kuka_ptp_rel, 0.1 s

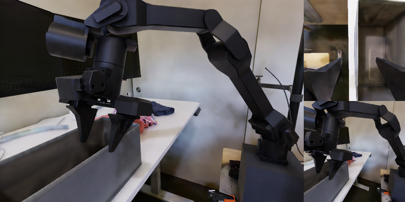R joints 39 129 132 -78 -14 -48, 353 336 152, 3 33 -94, 100 -3 3, 69. Camera 144 519 288, 43 -87 -23, -90 -44 -3

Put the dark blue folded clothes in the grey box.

PTP_REL {A1 -0.11, A2 -0.59, A3 0.17, A4 0.05, A5 -0.49, A6 -0.02}
GRIP(77.7)
